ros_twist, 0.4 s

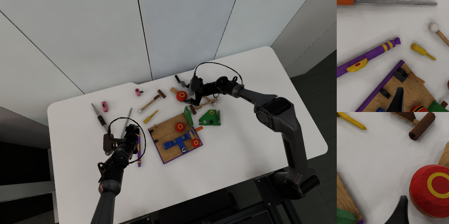R 521 -99 46, 35 61 -71, 87 -49 1, 80. L 378 204 150, 50 -28 -82, 72 -39 57, 63. Camera 197 119 916, 29 -10 -95, -33 -94 0

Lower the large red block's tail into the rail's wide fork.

right_twist: {linear: {x: 0.011, y: 0.018, z: -0.019}, angular: {x: 0.00, y: 0.00, z: 0.00}}
right_gripper: {position: 0.080}
left_twist: {linear: {x: 0.000, y: 0.000, z: 0.000}, angular: {x: 0.00, y: 0.00, z: 0.00}}
left_gripper: {position: 0.064}
